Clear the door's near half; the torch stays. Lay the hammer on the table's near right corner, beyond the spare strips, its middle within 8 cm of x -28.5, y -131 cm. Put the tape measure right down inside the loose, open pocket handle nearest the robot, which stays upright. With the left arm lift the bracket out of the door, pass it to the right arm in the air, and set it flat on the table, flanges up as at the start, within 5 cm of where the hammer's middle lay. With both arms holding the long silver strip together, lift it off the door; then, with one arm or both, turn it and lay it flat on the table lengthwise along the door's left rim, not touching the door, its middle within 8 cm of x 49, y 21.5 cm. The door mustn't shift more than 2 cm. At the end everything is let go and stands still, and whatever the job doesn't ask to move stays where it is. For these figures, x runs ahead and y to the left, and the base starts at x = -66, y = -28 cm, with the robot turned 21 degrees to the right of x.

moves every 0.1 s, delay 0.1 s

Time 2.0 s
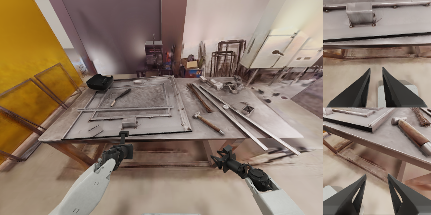C543 R578664319459554574587500549053e613636171 L449648321501580560600500499028e396632198 E500542

R504485497498495499500 L500487499495499501500
R505481496497491498500 L497482499496500500500
R504488497497494499500 L499485499495499501500
R504484496494494495500 L498485499497499502500
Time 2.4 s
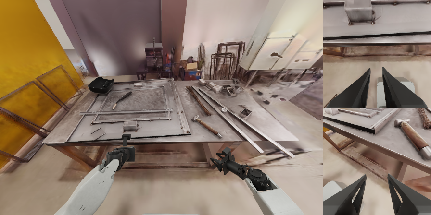C542 R579666321453557567583501556053e616631176 L449651324502583555600499499028e397631201 E500542

R506478495491494492500 L498483499
R505472493490493491500 L499480499
R509468496491493490500e538467521 L499481499e498485499
R508472495490492490500 L499483499
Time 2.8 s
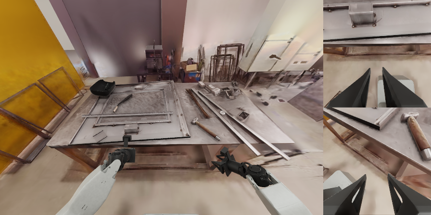C543 R579672309457571556579500561053e624632173 L447660317500584555600501498028e394636195 E500542

R506474493489492490500e537457525 L499481499e500478500
R507474495490492490500 L499483500
R507472495490492490500 L499482500
R505481499495495494500 L499489500
